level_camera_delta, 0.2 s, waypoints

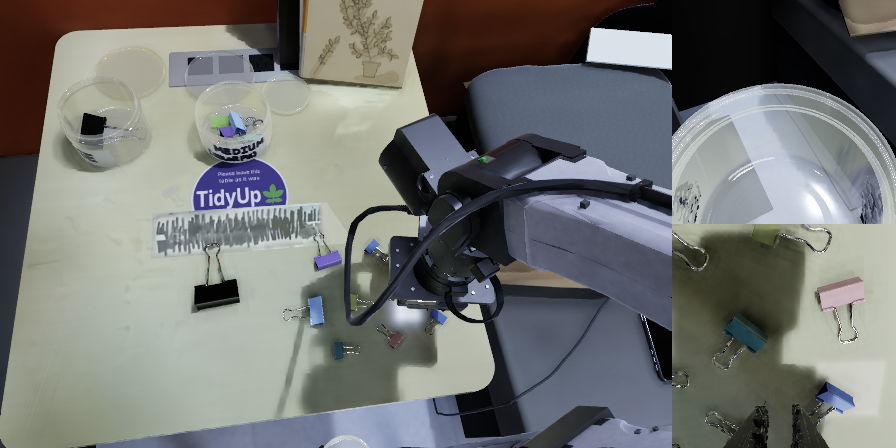R 136 523 157, 1 100 -1, 100 -1 -5, 14. L 59 663 -26, 33 42 84, 94 -5 -34, 71. Camera 566, 6 90 42, 100 -7 0

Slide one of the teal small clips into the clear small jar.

R500500500500500500499 L489498522507500505494
